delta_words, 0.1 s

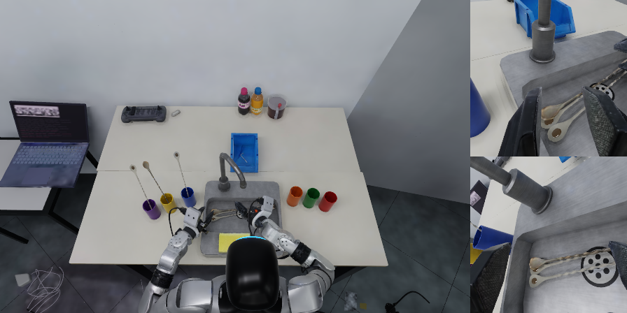R 31 1001 420, -52 42 74, 70 71 9, 82. L -106 970 387, 49 29 83, 87 -8 -48, 33. Camera 1086, 0 84 54, 100 1 0

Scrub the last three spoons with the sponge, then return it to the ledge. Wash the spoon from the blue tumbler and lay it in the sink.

R right 8 up 9 near 22 tipaway 13 ccw 19 tipright 7 open 2 L left 40 up 14 away 40 tipnear 3 ccw 24 tipleft 2 close 1
